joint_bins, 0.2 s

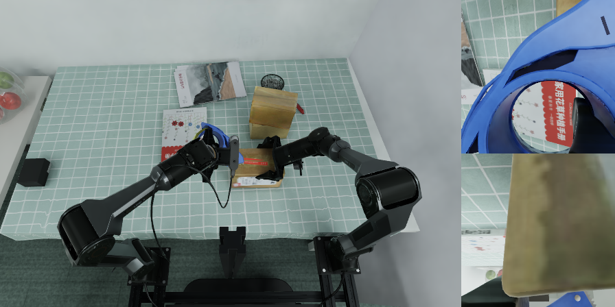R joints 14 94 -49 65 53 61, 274 -74 97, 6 72 -69, -100 6 -1, 93. L joints -52 83 -71 23 63 38, 266 79 184, 45 -9 -89, -89 9 -45, 22. Camera -92 46 891, 46 -3 -89, -5 -100 1

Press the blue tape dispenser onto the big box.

128 128 128 127 128 129 186 165 107 147 95 123 149 16
